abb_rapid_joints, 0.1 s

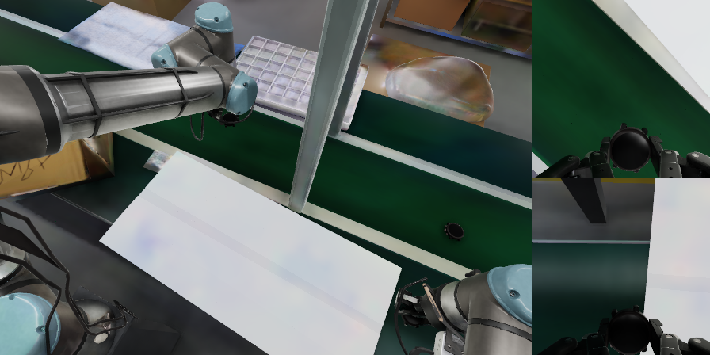R joints 88 -97 138 -131 -89 -2, 347 -260 76, 0 2 -100, 0 100 2, 44. L joints 76 -63 92 -119 -90 -60, 646 354 98, -1 0 -100, -71 70 0, 44. Camera 160 9 759, 46 21 -87, 43 -90 1
T_ROB_R: MoveAbsJ [87.8,-97.2,138.1,-130.7,-88.9,-2.0], vmax, fine, tool0;
T_ROB_R: g_MoveTo 44.4;
T_ROB_L: MoveAbsJ [75.6,-62.9,92.3,-119.1,-90.3,-59.5], vmax, fine, tool0;
T_ROB_L: g_MoveTo 44.4;

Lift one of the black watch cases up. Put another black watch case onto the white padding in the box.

T_ROB_R: MoveAbsJ [96.6,-99.5,131.3,-122.3,-84.7,6.8], vmax, fine, tool0;
T_ROB_R: g_MoveTo 4.8;
T_ROB_L: MoveAbsJ [78.0,-70.5,87.8,-107.4,-90.2,-56.7], vmax, fine, tool0;
T_ROB_L: g_MoveTo 4.0;
